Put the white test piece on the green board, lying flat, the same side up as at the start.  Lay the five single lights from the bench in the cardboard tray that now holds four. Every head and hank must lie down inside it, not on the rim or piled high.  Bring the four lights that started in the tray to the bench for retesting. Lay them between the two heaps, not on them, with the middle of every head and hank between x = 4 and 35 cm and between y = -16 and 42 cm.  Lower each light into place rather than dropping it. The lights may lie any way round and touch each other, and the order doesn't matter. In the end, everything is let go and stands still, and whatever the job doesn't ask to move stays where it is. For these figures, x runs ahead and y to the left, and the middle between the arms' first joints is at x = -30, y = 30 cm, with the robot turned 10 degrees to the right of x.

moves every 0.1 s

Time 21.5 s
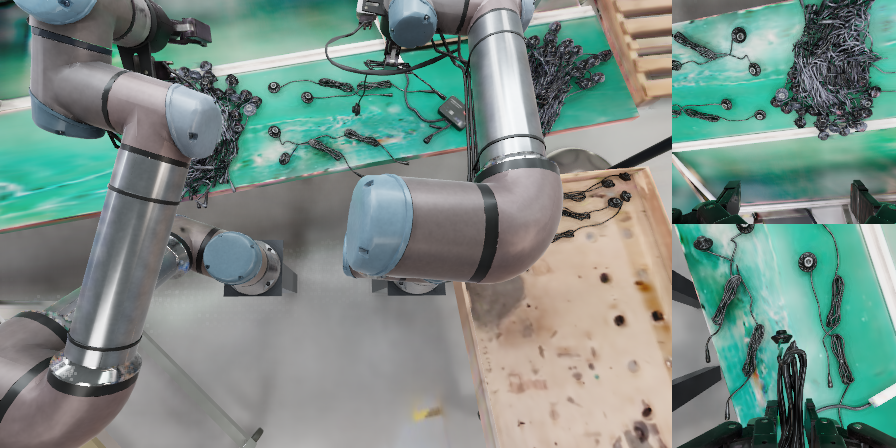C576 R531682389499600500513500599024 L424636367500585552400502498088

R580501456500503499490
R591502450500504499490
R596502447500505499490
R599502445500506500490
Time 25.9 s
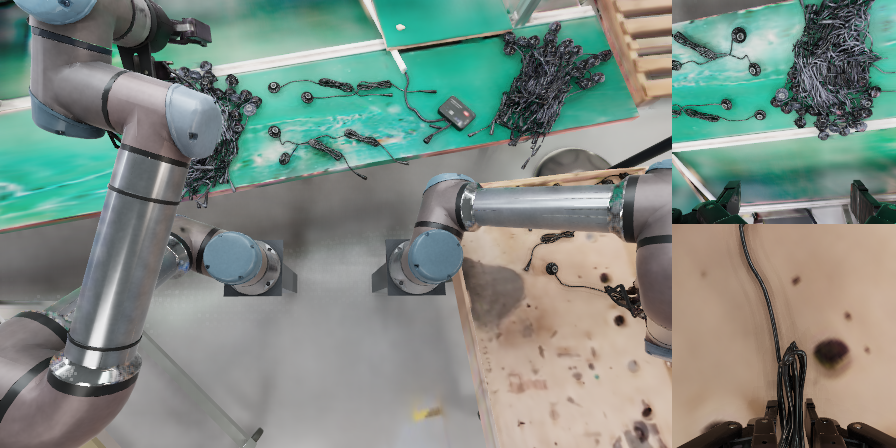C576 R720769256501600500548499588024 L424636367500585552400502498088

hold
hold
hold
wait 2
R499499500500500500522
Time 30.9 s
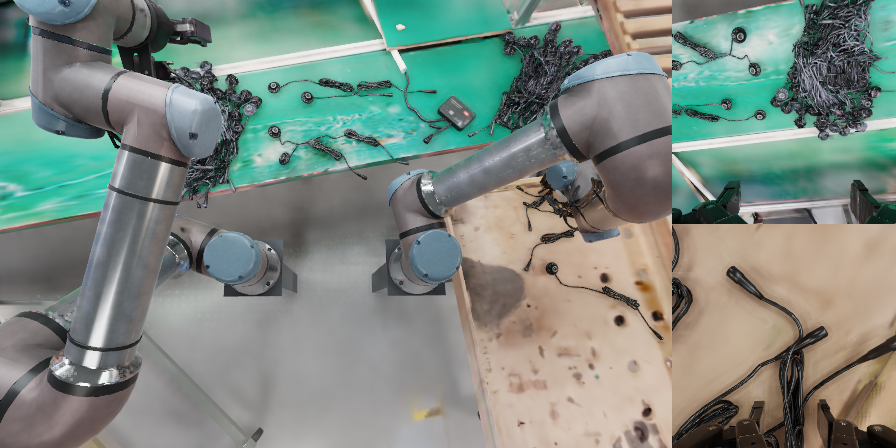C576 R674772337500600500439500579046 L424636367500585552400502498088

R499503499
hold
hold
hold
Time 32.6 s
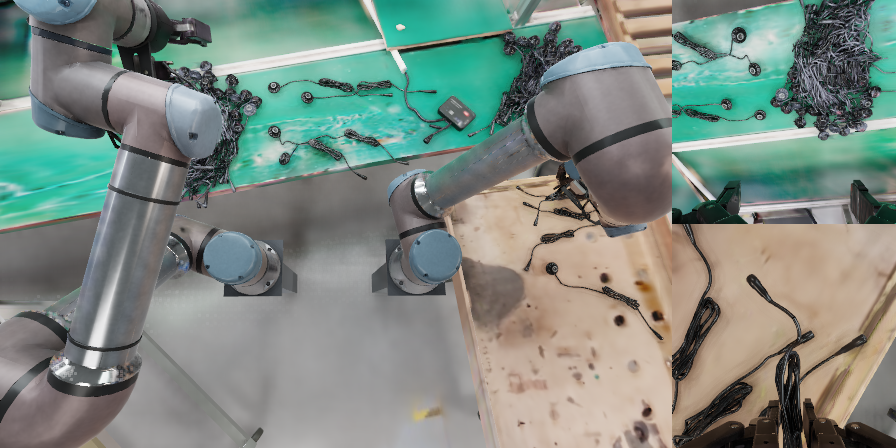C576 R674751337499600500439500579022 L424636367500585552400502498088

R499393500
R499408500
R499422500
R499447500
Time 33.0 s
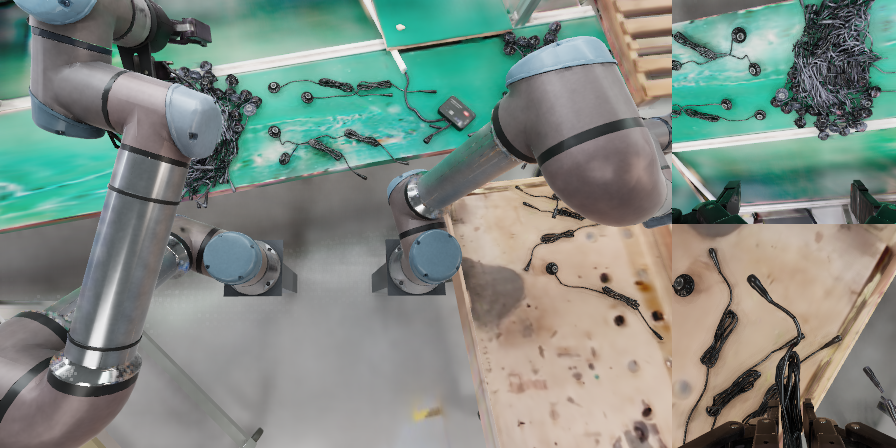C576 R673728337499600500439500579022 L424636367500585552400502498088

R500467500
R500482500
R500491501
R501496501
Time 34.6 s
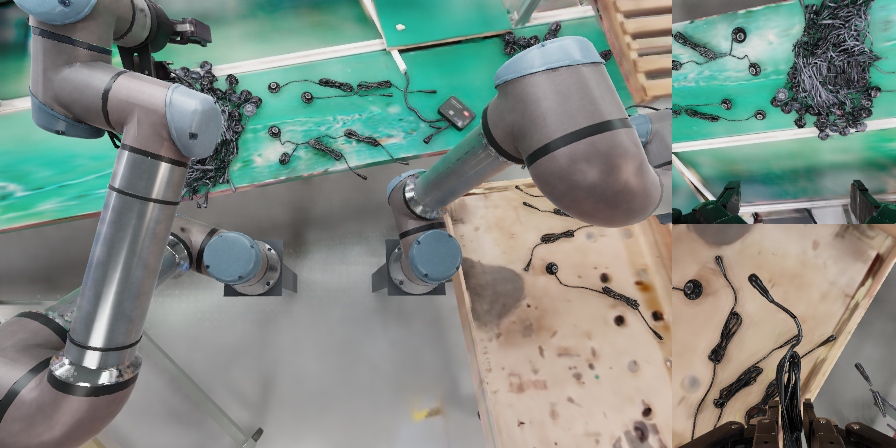C576 R674721337500600500439500579022 L424636367500585552400502498088

hold
R488495500
R477490501
R455480504
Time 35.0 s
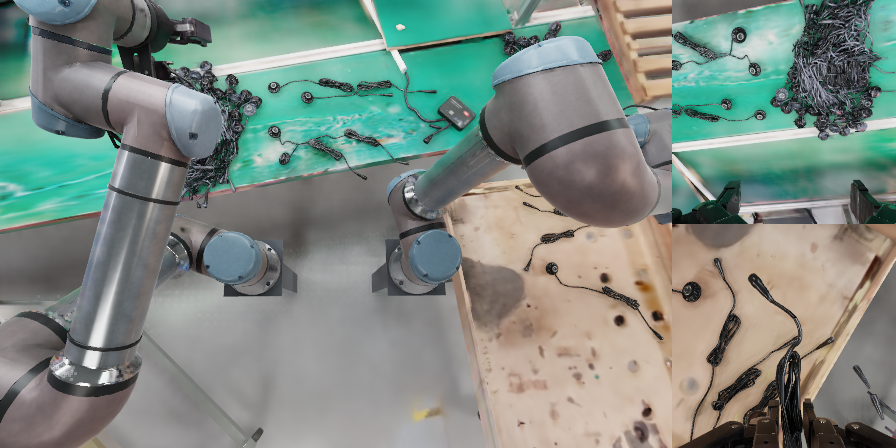C576 R671721337499600500439500579022 L424636367500585552400502498088

R437471506500502500490
R420463508500503500490
R409458509500505500490
R403456509500506500490
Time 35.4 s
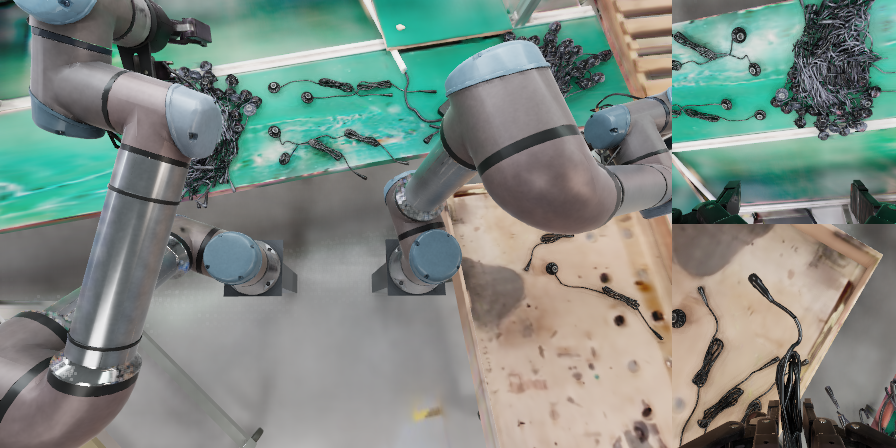C576 R654713339499600500441500581022 L424636367500585552400502498088

R399455509500506500490
R397455511500506500490
R396456512500507500490
R396458516500507500490
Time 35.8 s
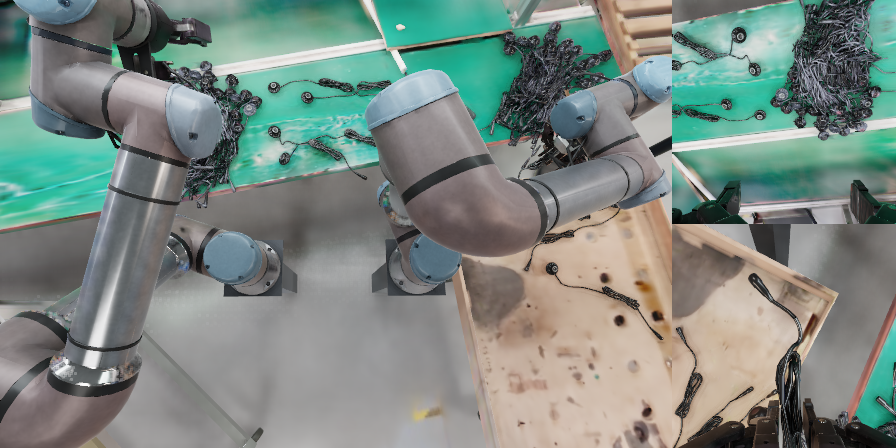C576 R633703341500600500445500583022 L424636367500585552400502498088

R395461520500508500490
R396466526500508500490
R396470532500508500490
R397476539500508500490
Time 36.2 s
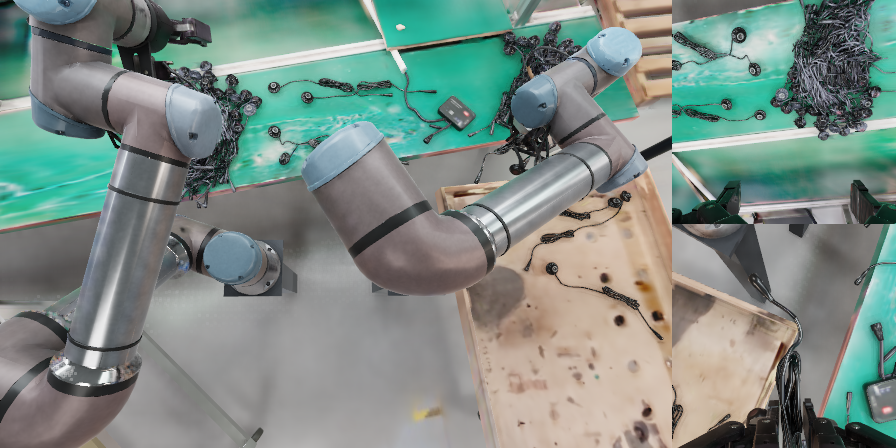C576 R608694346500600500450500587022 L424636367500585552400502498088

R398481545500508500490
R402486553500508500490
R404491558500508500490
R407496563500509500490
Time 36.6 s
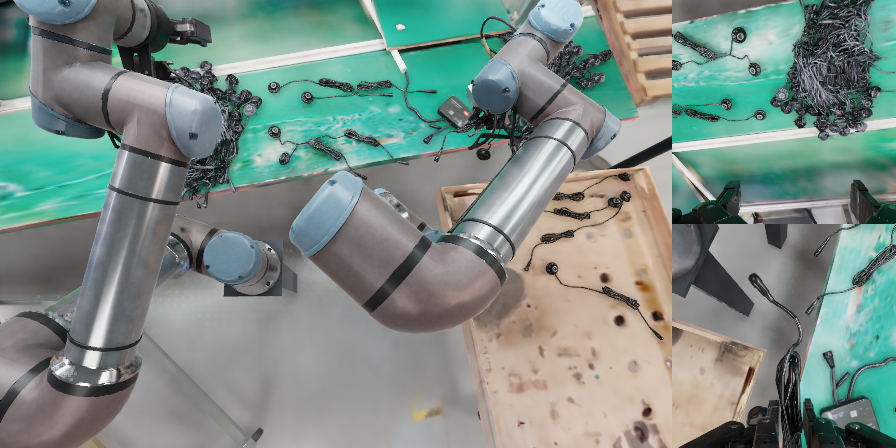C576 R581690359500600499457500590021 L424636367500585552400502498088

R409500567500509500490
R410502570501509500490
R410504572501508500490
R411504572501508500490
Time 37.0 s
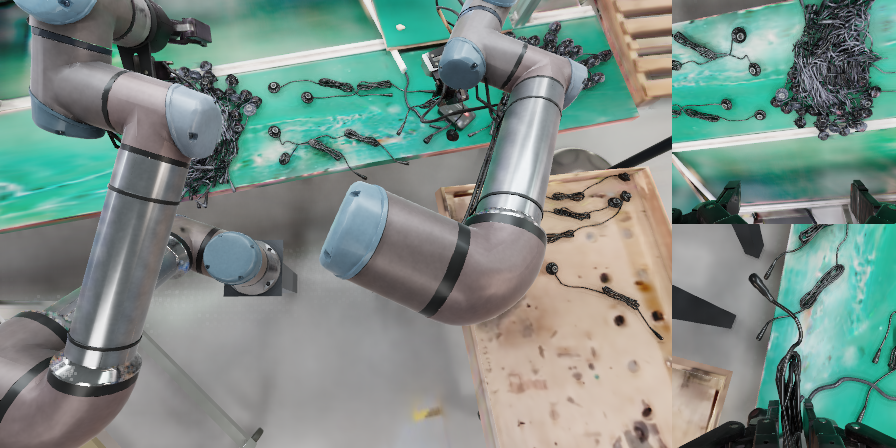C576 R563690374500600499463500593021 L424636367500585552400502498088

R411505573500508500490
R410506571500507500490
R409507570500507500490
R405513561500507500490
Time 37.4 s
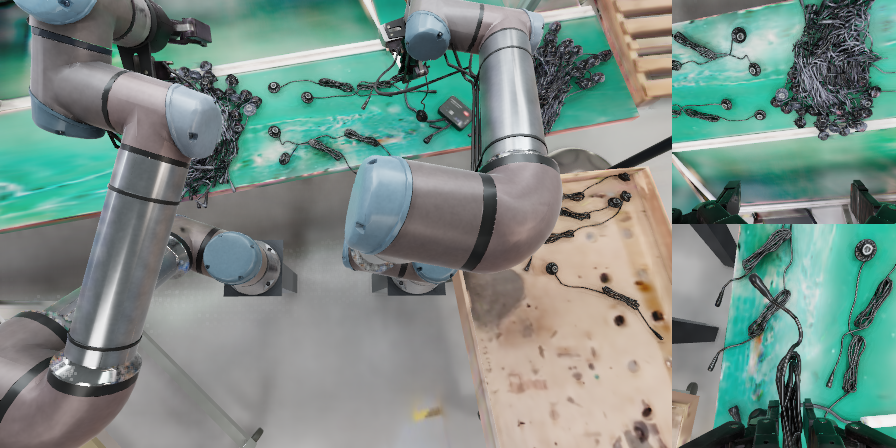C576 R539692393500600499470501595021 L424636367500585552400502498088

R401518553500507500490
R398526536500506500490
R396532521500506500490
R396539505501505500490
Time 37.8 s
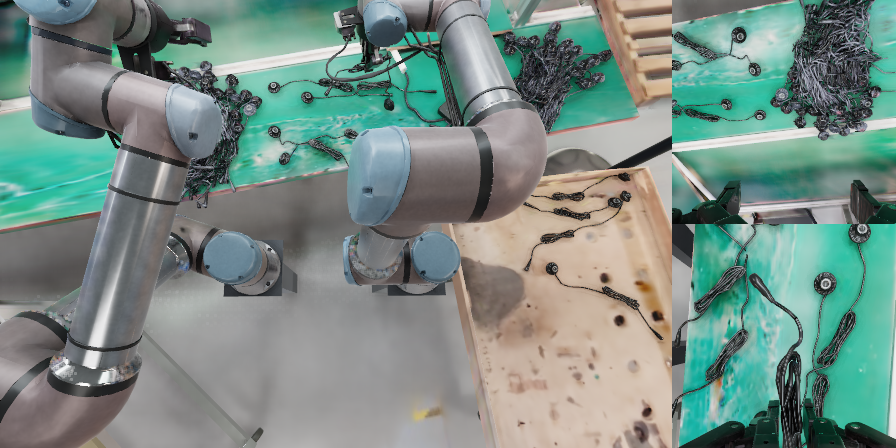C576 R515697403500600499475501597021 L424636367500585552400502498088

R397544494501503500490
R400549486
R402554482
R406559479
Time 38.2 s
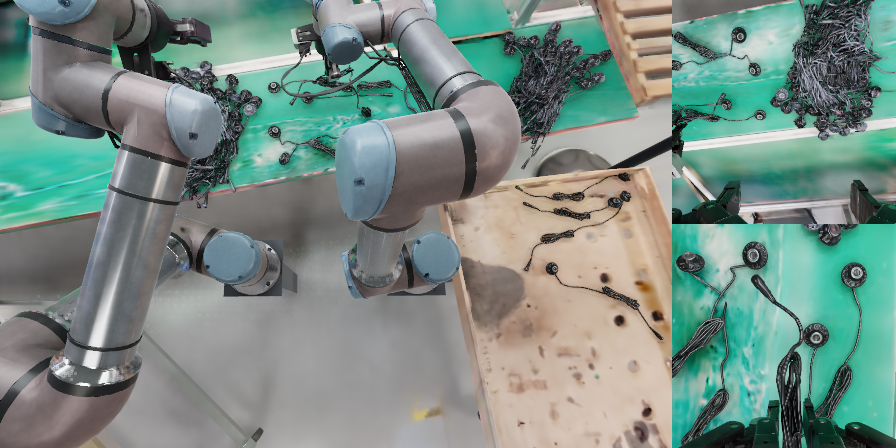C576 R490709400500600500477500597021 L424636367500585552400502498088

R408563479
R416566480
R422569481
R438564484
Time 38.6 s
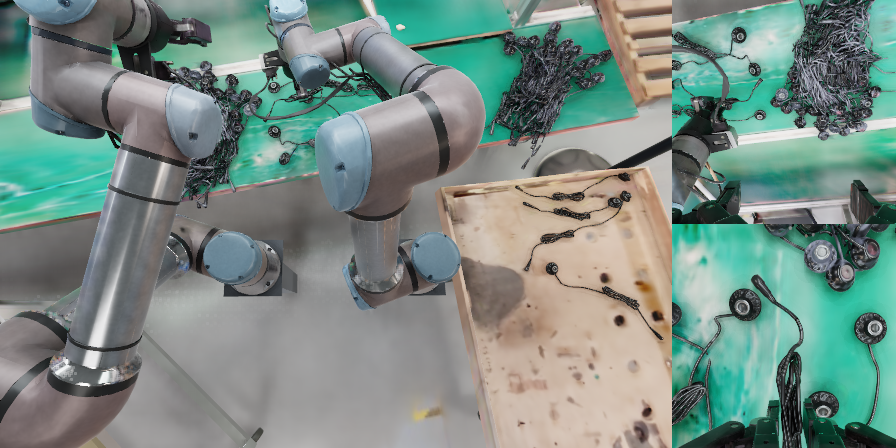C576 R472722396500600500477500597021 L424636367500585552400502498088

R452558488
R466549491
R476543494
R485530496
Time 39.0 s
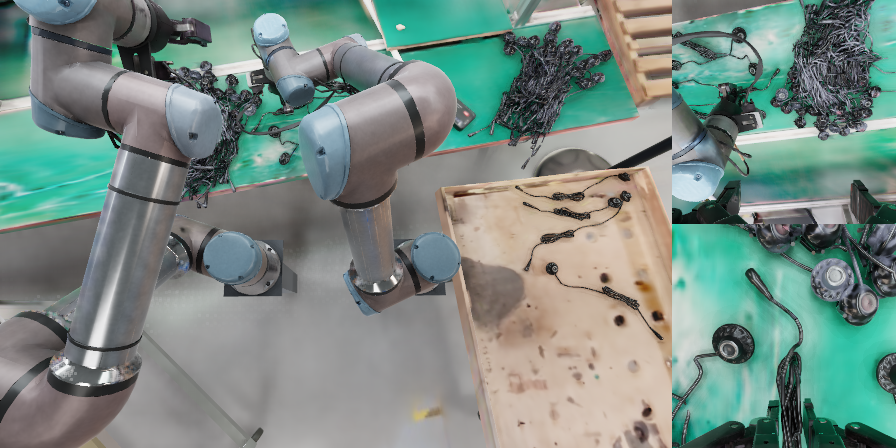C576 R461736393500600500477500597021 L424636367500585552400502498088

R491520497
R495511498
R498505499
R499502499
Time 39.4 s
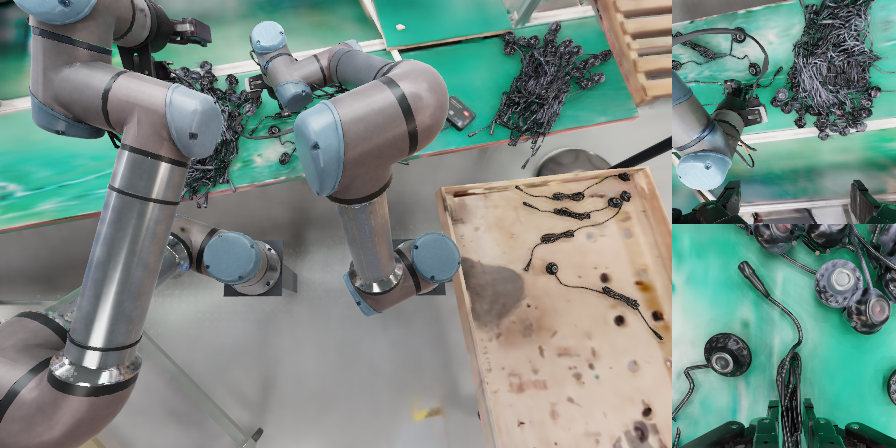C576 R459740393500600500477500597021 L424636367500585552400502498088

hold
hold
hold
R500500500500500500524
R500500500500500500524
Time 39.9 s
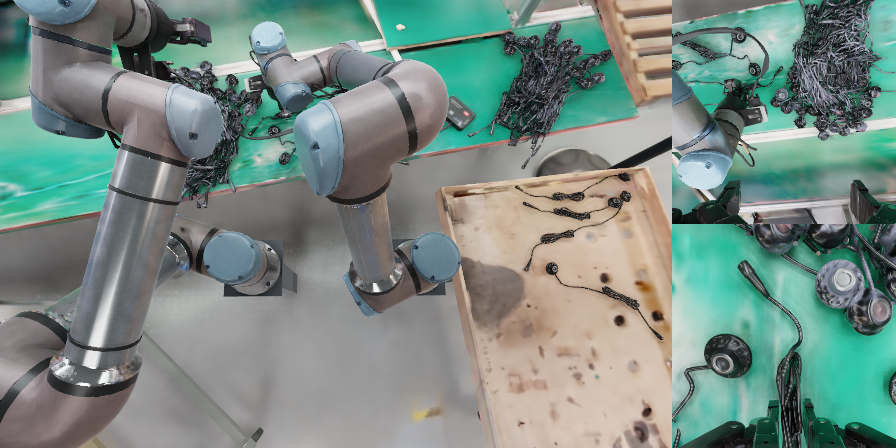C576 R459741393500600500477500597021 L424636367500585552400502498088

R500488500500500500524
R500477500500500500524
R505458503500503500522
R510440506500505500505
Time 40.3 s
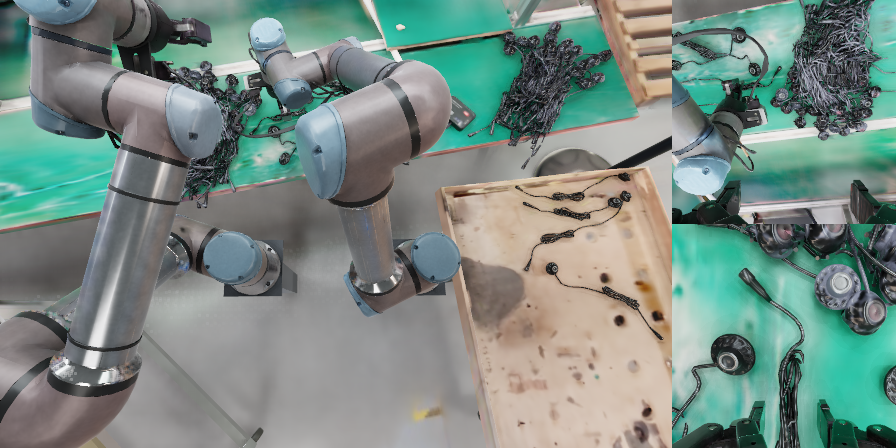C576 R459736392500600500477500597045 L424636367500585552400502498088

R530443515500510500500
R548449523500514500500
R568462532500519500500
R582473538500523500500
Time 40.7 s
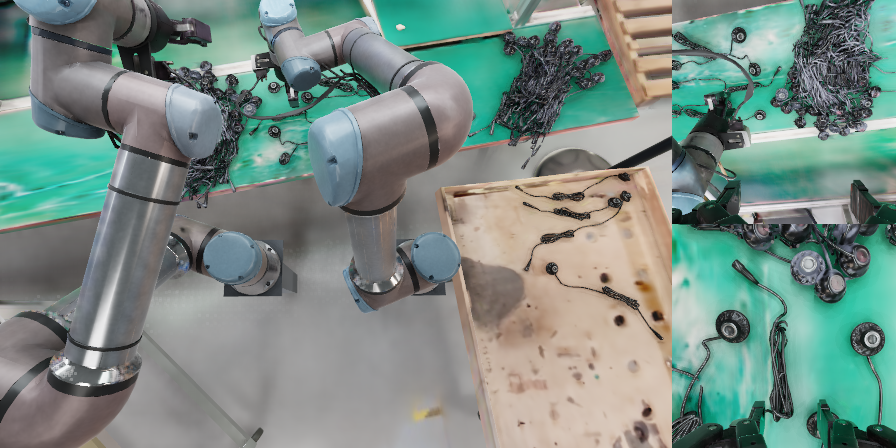C576 R466725396500600499486501599045 L424636367500585552400502498088

R591481541500525500500
R596486542500527500500
R596489542500526500500
R594490541500524500500
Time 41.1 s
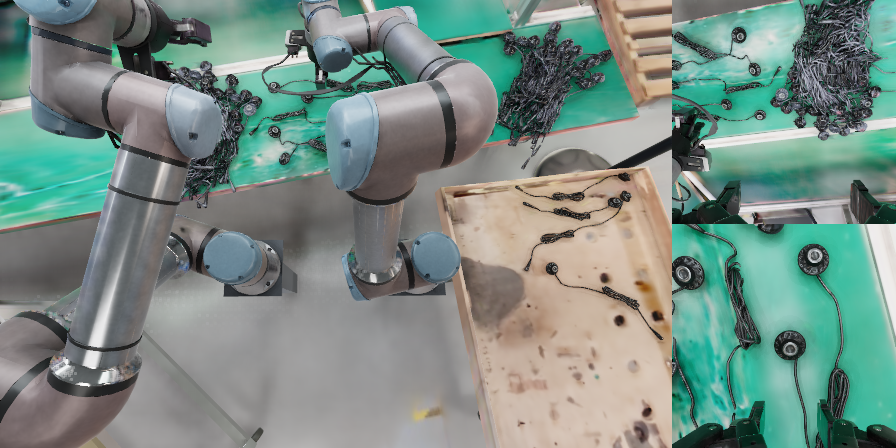C576 R491721408500600499509501600045 L424636367500585552400502498088

R580492535500519500500
R567493529500515500500
R545494520500509500500
R528495513500506500500
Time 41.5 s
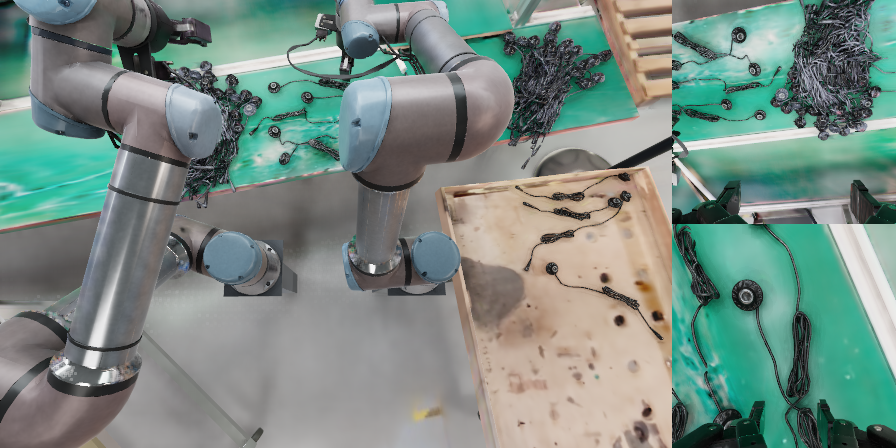C576 R507720415500600499523501597045 L424636367500585552400502498088

R516497507
R508498504
R504499502
R502499502
